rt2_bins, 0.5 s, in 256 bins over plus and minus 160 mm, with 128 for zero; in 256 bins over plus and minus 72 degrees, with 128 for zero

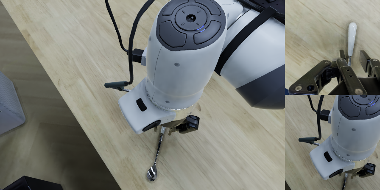R 642 -21 29, -1 0 -100, -54 84 1, 31. Camera 791 70 535, -30 -34 -89, -75 66 0

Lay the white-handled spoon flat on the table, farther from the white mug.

0 128 128 119 128 128 127 255
